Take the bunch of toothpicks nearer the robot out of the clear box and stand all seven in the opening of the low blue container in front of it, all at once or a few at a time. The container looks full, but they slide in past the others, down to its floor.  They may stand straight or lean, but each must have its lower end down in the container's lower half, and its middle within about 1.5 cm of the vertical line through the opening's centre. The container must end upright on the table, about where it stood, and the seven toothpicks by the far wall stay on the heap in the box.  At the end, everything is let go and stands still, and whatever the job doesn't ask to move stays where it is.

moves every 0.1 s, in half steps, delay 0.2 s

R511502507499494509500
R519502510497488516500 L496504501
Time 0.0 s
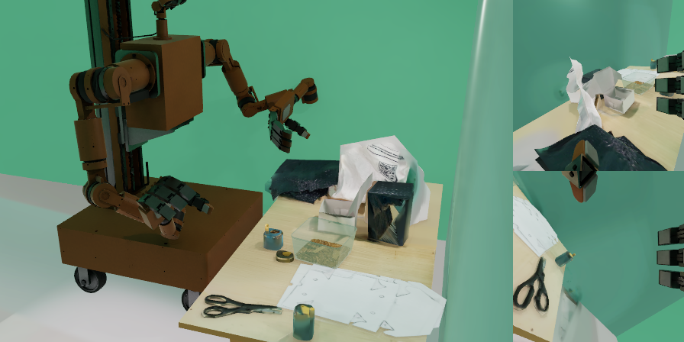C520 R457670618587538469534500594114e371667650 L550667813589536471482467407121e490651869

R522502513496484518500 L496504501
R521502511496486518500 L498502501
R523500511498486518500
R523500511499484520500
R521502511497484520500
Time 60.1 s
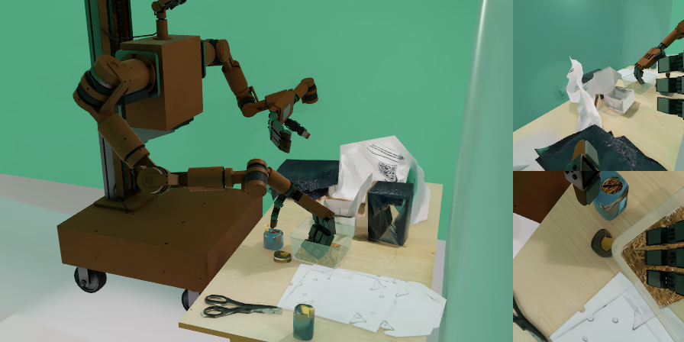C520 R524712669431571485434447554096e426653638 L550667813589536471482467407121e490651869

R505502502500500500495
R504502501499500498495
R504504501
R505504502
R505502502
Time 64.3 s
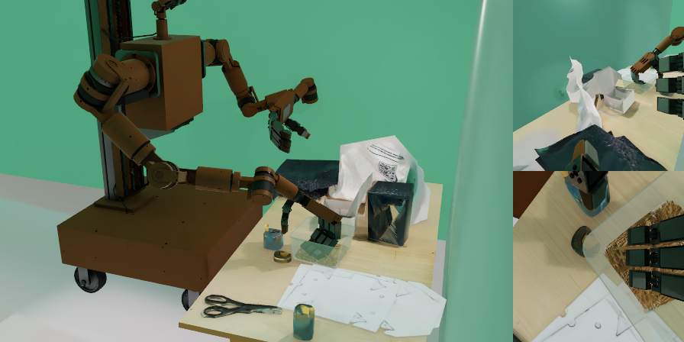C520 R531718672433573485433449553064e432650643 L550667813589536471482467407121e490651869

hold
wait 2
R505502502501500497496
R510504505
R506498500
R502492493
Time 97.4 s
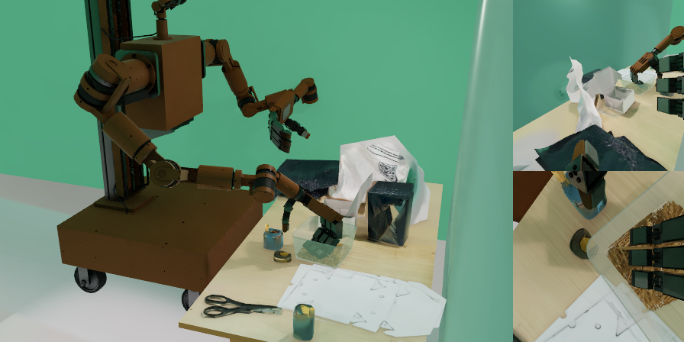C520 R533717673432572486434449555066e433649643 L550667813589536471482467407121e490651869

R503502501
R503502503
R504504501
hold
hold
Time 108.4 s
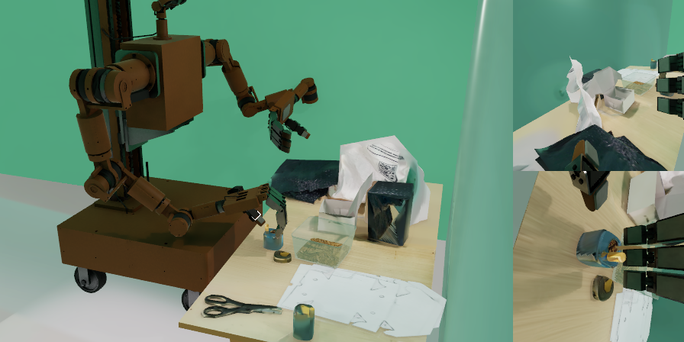C520 R509716694524596513443504582054e377661681 L550667813589536471482467407121e490651869

hold
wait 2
R498504507
R498506511
R488508507500500500505
R477508500500500500505
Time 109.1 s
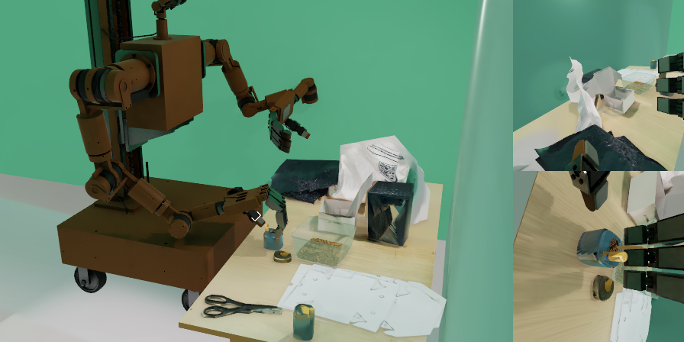C520 R509717694525596512443504582054e377661680 L550667813589536471482467407121e490651869

R475508501500500500506
R479506501500500500507
R479506501500500500506
R480506503500500500505
R478508504500500500505e485504488
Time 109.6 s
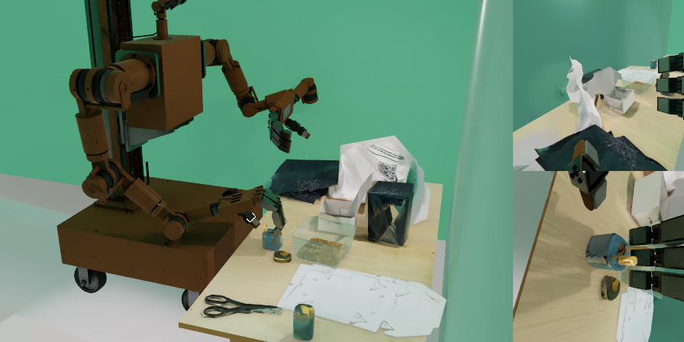C520 R504718695525596512443504582067e375661680 L550667813589536471482467407121e490651869

R478510504500500500507e487504488
R479508501500500500506
R482506502500500500505
R486500503500500500507
R490492502502500499507
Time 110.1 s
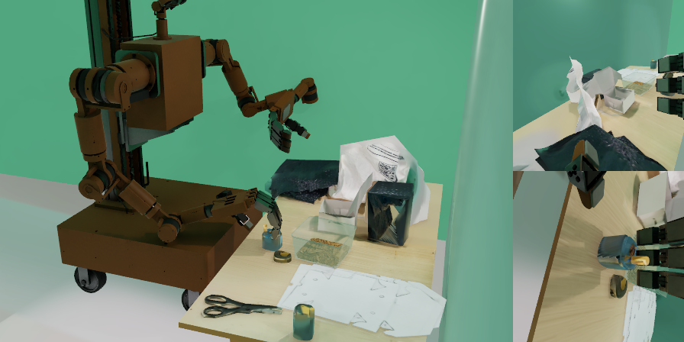C520 R499721695525596512443504582080e371661679 L550667813589536471482467407121e490651869

R492486503
R498482501
R503478501500500500506
R508476504500500500506
R508474504e487500494
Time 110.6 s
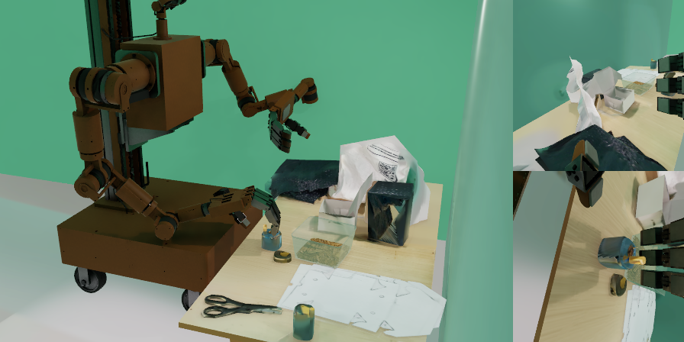C520 R497718696524596512444504582089e368661680 L550667813589536471482467407121e490651869

R508474504e487500492
R508474504
R510480492498496507500
R510486481497492514500
R511490477495492517500
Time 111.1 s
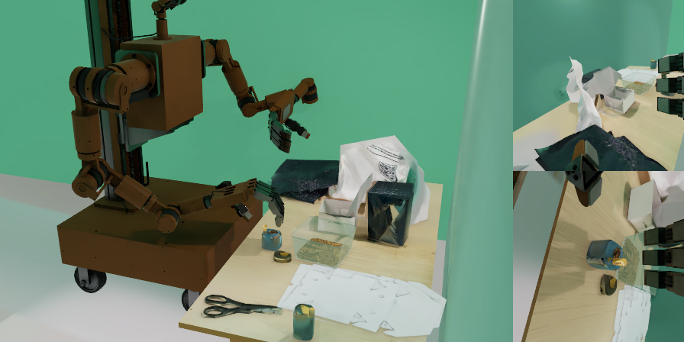C520 R499711696523596513443503582092e365660679 L550667813589536471482467407121e490651869

R511492479497492514500
R510490481497492514500
R514486480495492515500
R516484479497492514500
R516484479497492514500
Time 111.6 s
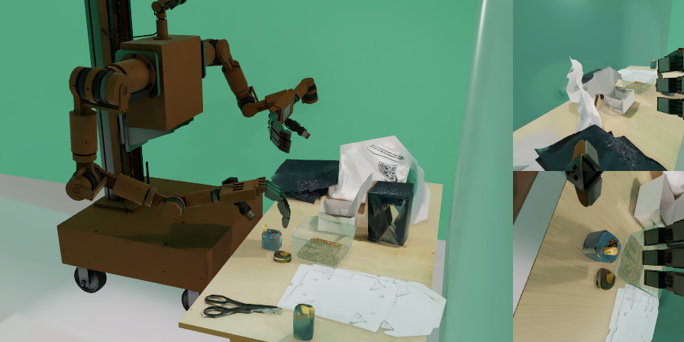C520 R502709691509599511437497578092e362662671 L550667813589536471482467407121e490651869

R509490488497496510500
R509490488497496510500
R514488484498492513500
R516484479497492514500
R514484480496492512500
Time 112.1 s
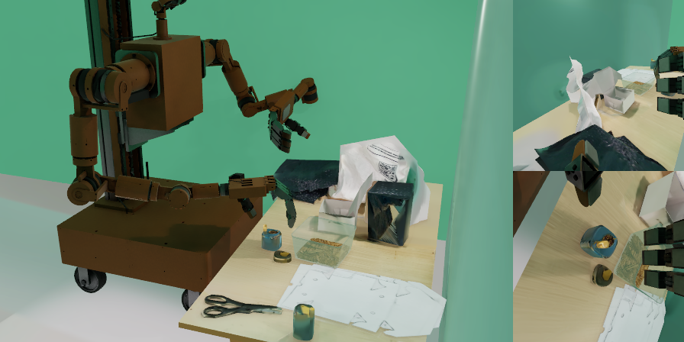C520 R505706688497600509433491574092e365665659 L550667813589536471482467407121e490651869

R513486483497492514500
R515486482495492517500
R516486479495492517500
R514484480497492514500
R514486480497492514522
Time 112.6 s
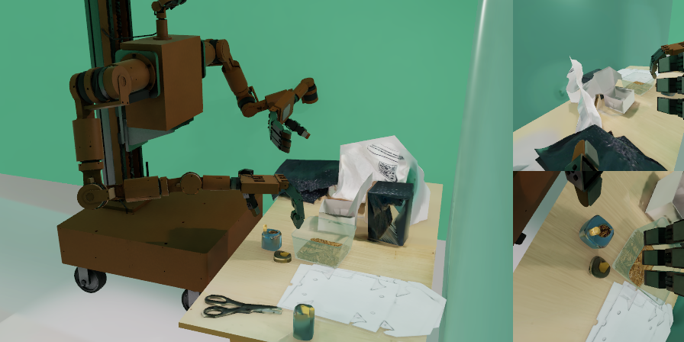C520 R509702682482598505429484569092e377666640 L550667813589536471482467407121e490651869

R516486479497492514522
R517484481497492514506
R513484483497492514500e562468437
R515484482497492514500e563464439
R515486477497492514500
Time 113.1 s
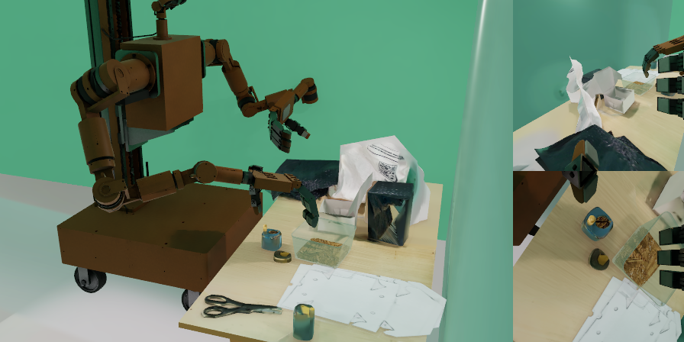C520 R512699678469595500427476564114e392661622 L550667813589536471482467407121e490651869

R517484481497492516500
R514486480497494516500
R515484482498492513500
R515484484497492514500
R517482481497492516500
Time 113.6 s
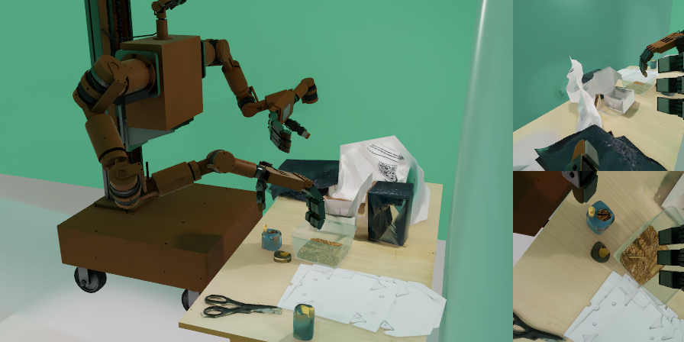C520 R516695673456590494426468559114e408651609 L550667813589536471482467407121e490651869

R514484486498492513500
R515482488499492515500
R516482486498490518500
R519478487498488518500e547486523
R514484493498492513500e527506535
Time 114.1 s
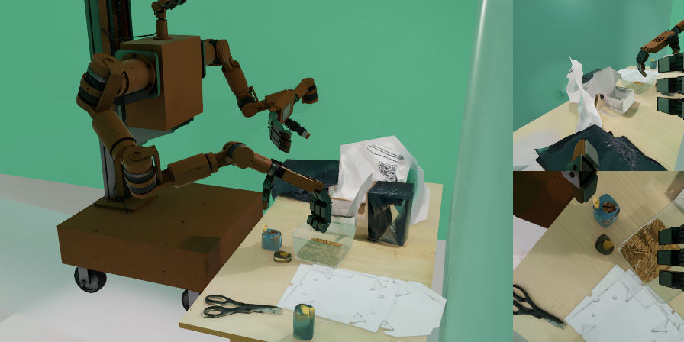C520 R519692667444582488427459555114e421641604 L550667813589536471482467407121e490651869

R508486499500494513500
R512486487498492513500
R514484486499492515500
R514482486499494515500e538492535
R507488495499496509500e520504531
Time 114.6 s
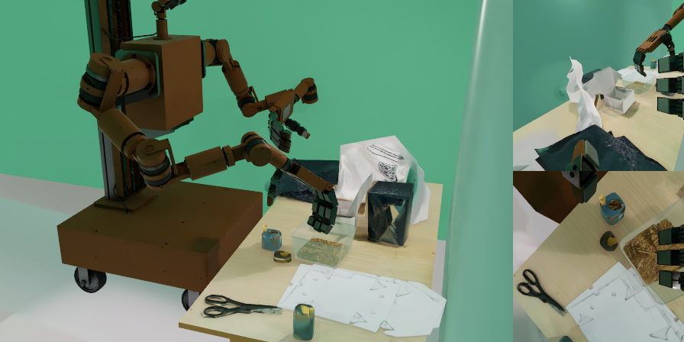C520 R523688663435574480429451550114e431637609 L550667813589536471482467407121e490651869

R499498504
hold
hold
hold
R500512500
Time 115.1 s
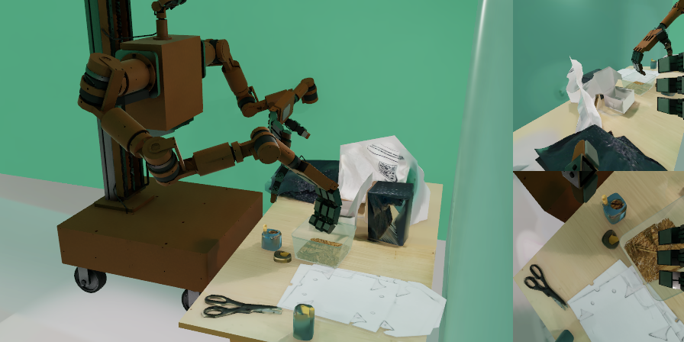C520 R525686662432570479430448549114e435636613 L550667813589536471482467407121e490651869

R499524498500498500500
R499530496
R501528496502498499500e489524523
R499526496502496499500e491526527
R500514500
R500516500
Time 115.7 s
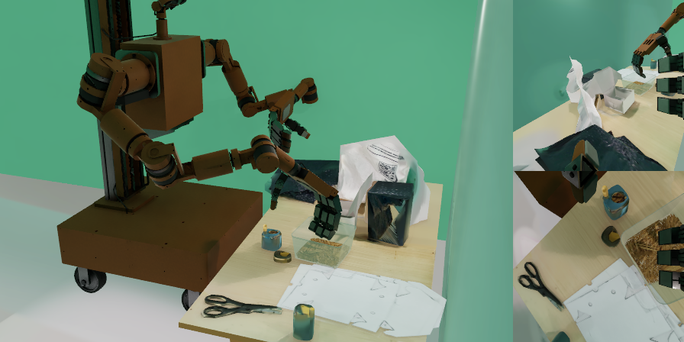C520 R525692661433571477429448547114e433639615 L550667813589536471482467407121e490651869

R499520498500498500500
R499520496
R499518498e496514518
R501518497500498500500e497514520
R500518500
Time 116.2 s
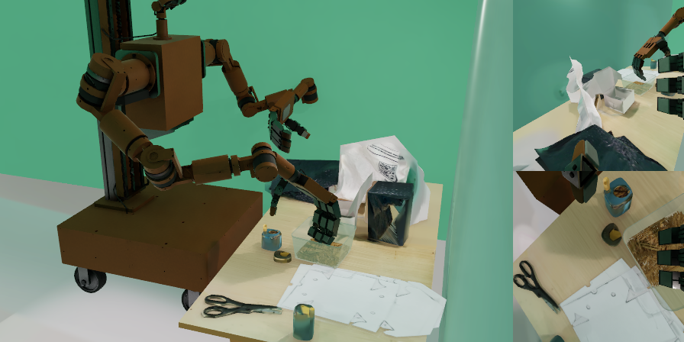C520 R524697660433571476428448546114e432642617 L550667813589536471482467407121e490651869

R500512500
R499510498500498500500
R499510498
R500510500
R500510500e497510516
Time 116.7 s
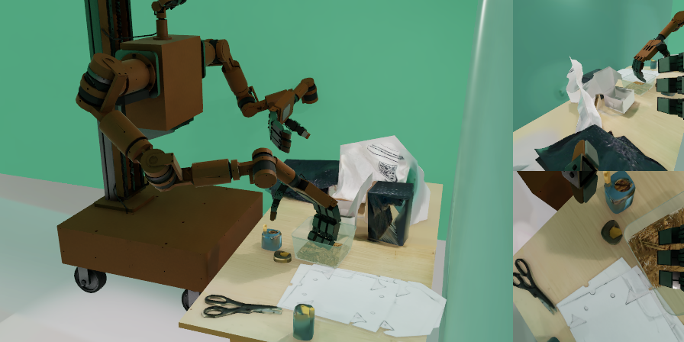C520 R524700659434570475428448545114e432644620 L550667813589536471482467407121e490651869

R500510500e497510516
R498508501
R500508500
R500506500
R500506500
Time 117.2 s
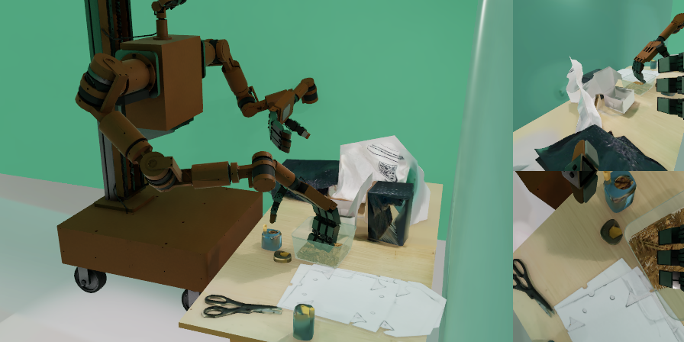C520 R524703659434570475428448545114e431645622 L550667813589536471482467407121e490651869

R500504500
R500504500
R500504500
R500504500
R500504500e500506513
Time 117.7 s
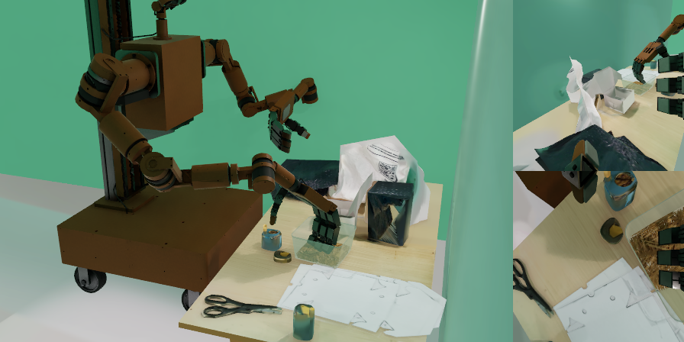C520 R524704659434570475428448545114e431645623 L550667813589536471482467407121e490651869

R500506500e501506515
R501506502
R500504500
R500504500
R500506500
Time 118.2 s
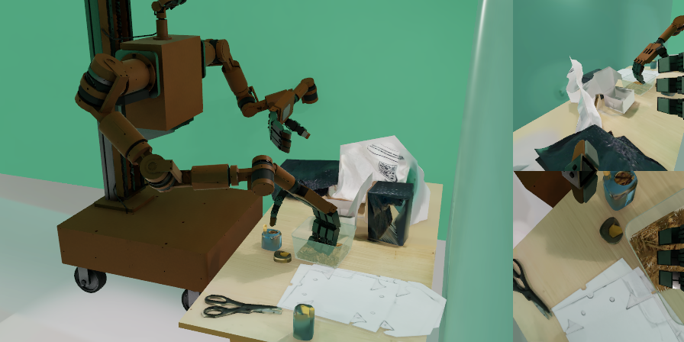C520 R524705659434570475427448545114e431646624 L550667813589536471482467407121e490651869

hold
hold
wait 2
R503500501
R504502501
R504502501
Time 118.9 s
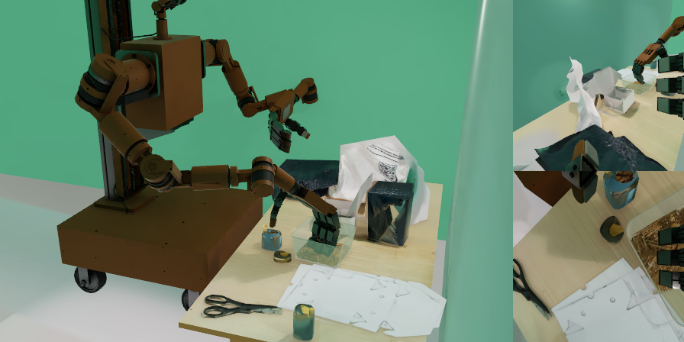C520 R524706659434570475428448545114e431646625 L550667813589536471482467407121e490651869

R504502501500498500500
R503502501
R500504500
R498504501
R498504501
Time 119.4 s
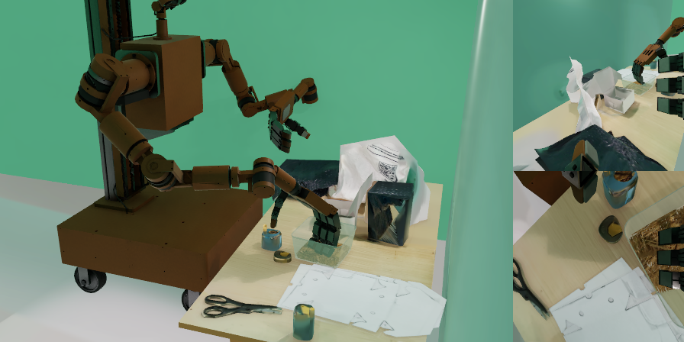C520 R525707659434570474427448544114e431646625 L550667813589536471482467407121e490651869

R500504500
hold
hold
hold
hold
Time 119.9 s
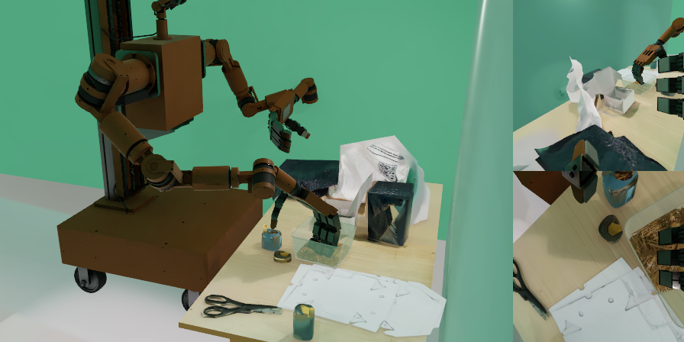C520 R525707659434570474427448544114e431646625 L550667813589536471482467407121e490651869

R501502502
R500504500
R499502503
R499500504
R498500507500502500500
R495500510500504500500
R495502510500504500500
R498502507
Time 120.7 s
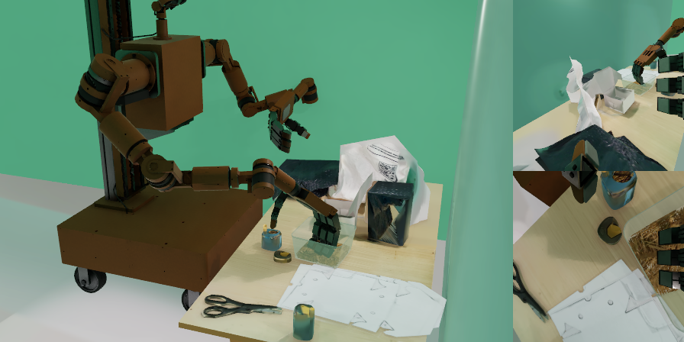C520 R525708661433570475428447545114e431647626 L550667813589536471482467407121e490651869

R498500507500504500500
R497500510
R498502507500502500500
R498502507500504500500
R498500507
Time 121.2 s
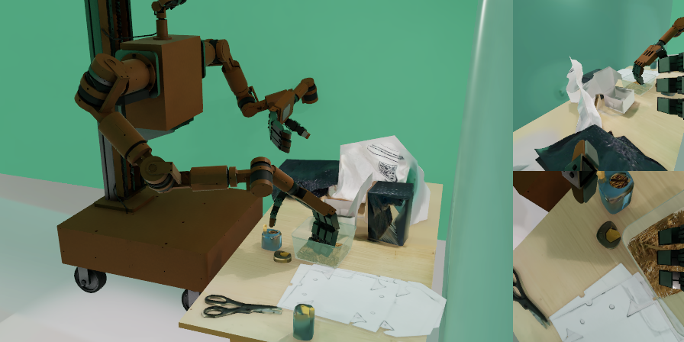C520 R524708663433570477429447547114e430648626 L550667813589536471482467407121e490651869

R498500505
R499500503500502500500
R499500503
R499500504500502500500
R498502505
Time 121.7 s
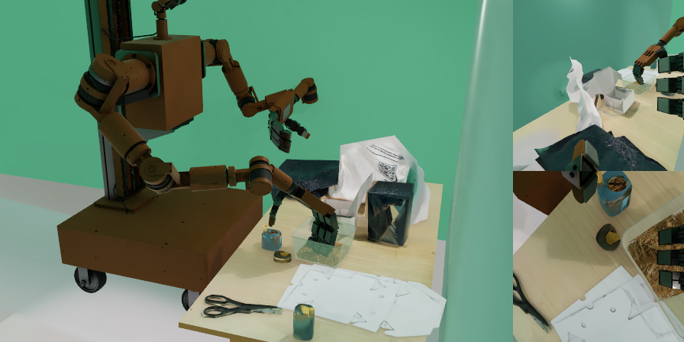C520 R523708664432570479430447549114e429648627 L550667813589536471482467407121e490651869

R499502504498502501500
R499500504
R499500504499502498500
R498500505e493508509
R497502503500502500500
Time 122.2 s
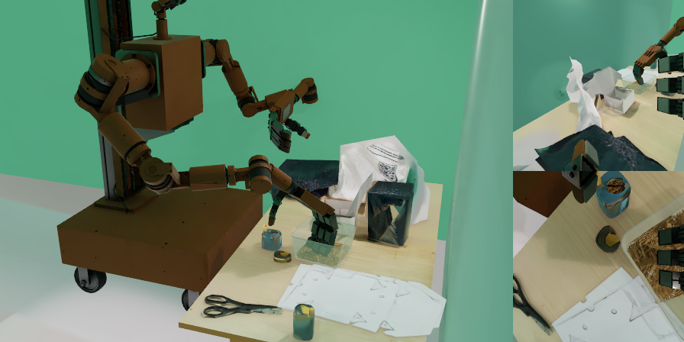C520 R523708666432570480431448550114e429649627 L550667813589536471482467407121e490651869

R498502505
R499500504
hold
hold
hold
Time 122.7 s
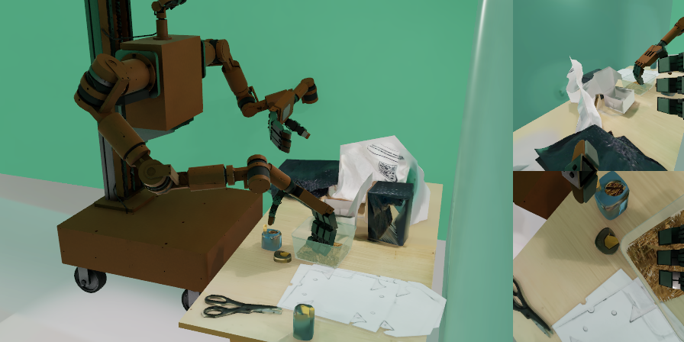C520 R523708667432571481431448551114e428650628 L550667813589536471482467407121e490651869

hold
R501500504500506500500
R502500506500508500500
R502500506500506500500
hold
R501500504500504500500
R501500504
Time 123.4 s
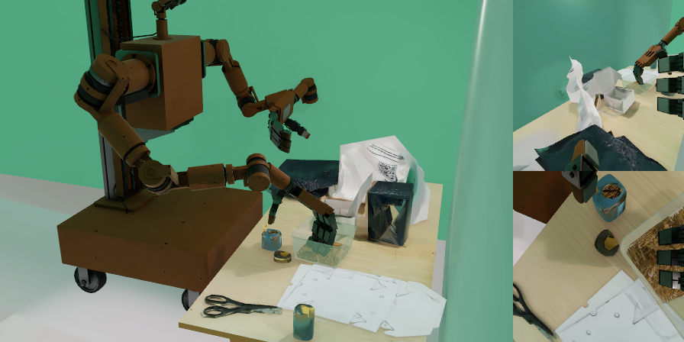C520 R523708668431570484434448554114e427650629 L550667813589536471482467407121e490651869

R503500503500504500500
R504500505500506500500
hold
R499500503
R499500503
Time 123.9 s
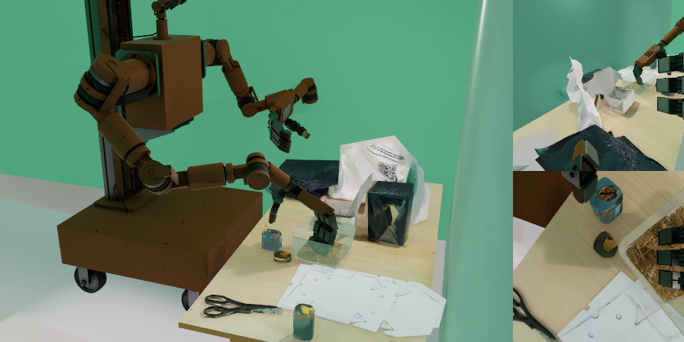C520 R523708669430570487436447556114e427651630 L550667813589536471482467407121e490651869

R499500504500502500500
R499500504
hold
R499500503500502500500
R499500504
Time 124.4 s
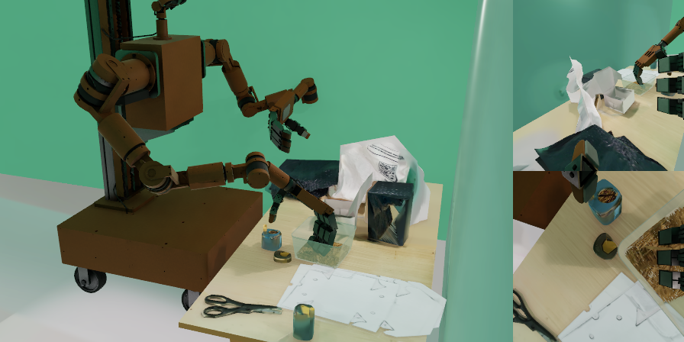C520 R523708670430570487437447557114e427651631 L550667813589536471482467407121e490651869

R499500504500504500500
R498500505
hold
hold
hold
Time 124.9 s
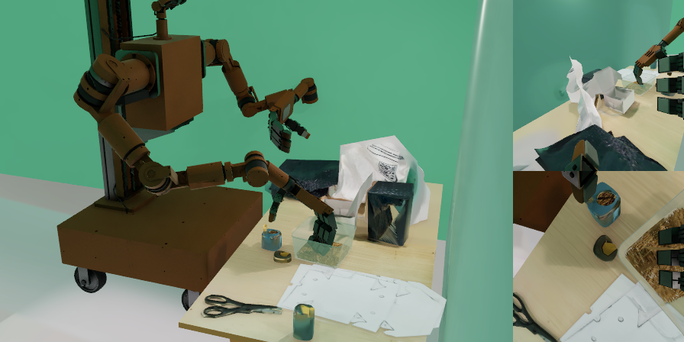C520 R523708671430570489438447559114e427652631 L550667813589536471482467407121e490651869

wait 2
R500502500
R500504500
R500506500
R498506501
R498504501
R500504500498502501500
R501504502
R501504502
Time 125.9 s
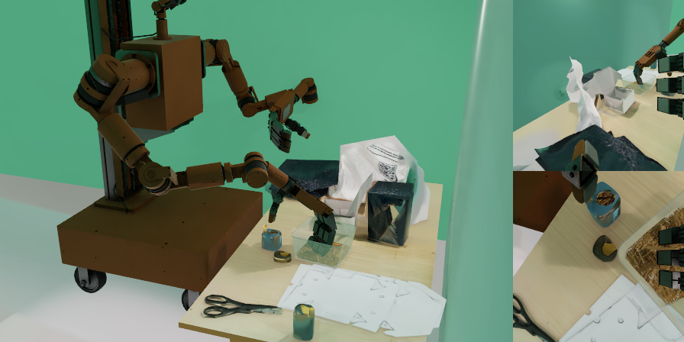C520 R523709671430570490438447559114e426652632 L550667813589536471482467407121e490651869

R499504503
R498506501500502500500
R500504500
hold
hold
